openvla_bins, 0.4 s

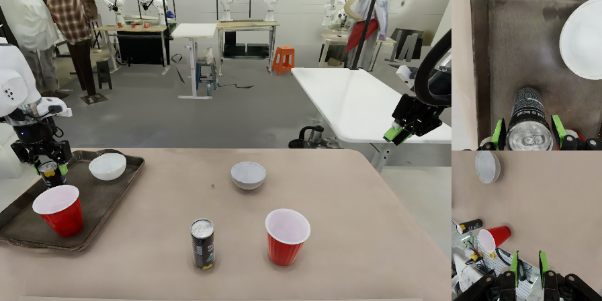R 412 -33 629, -54 75 39, 83 38 41, 30. L -498 59 741, -1 84 55, 100 1 0, 60. Camera 569, 1 -83 -55

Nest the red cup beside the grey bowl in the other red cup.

128 128 128 128 128 128 91 129 112 117 128 128 128 228
